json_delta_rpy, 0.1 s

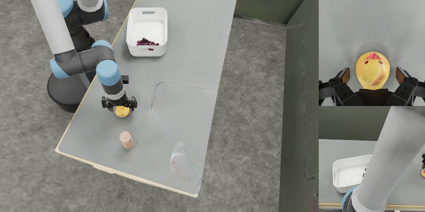R 509 -135 29, 1 -1 -100, 75 66 0, 85. Camera 919 -331 885, -31 34 -89, 74 67 0

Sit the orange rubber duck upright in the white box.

{"arm": {"grip": 0.51}}
